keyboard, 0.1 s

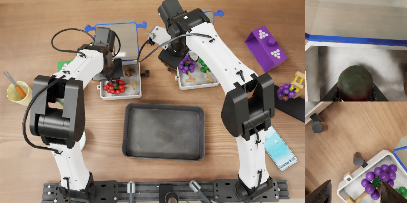R 57 778 398, -12 98 13, 55 -4 84, 49. L -157 878 380, 2 98 18, 99 -5 12, 29. Camera 902, -1 95 30, 100 1 0

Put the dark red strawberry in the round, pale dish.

L> r4 w1 x2
